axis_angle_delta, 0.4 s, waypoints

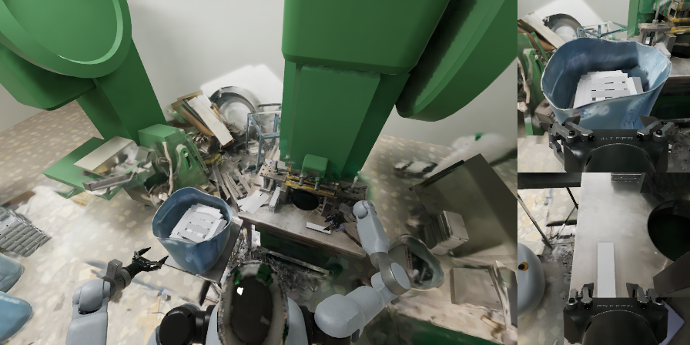R 553 -402 57, 17 46 -87, 94 -34 0, 56. L 297 469 283, 75 -28 -60, -36 -93 -2, 102. Camera -69 -19 1238, 67 2 -74, 1 -100 -2

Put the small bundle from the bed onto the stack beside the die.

right position: 0.3 2.4 -4.3; rotation: -0.77 0.29 0.57 0.9; gripper: 5.6
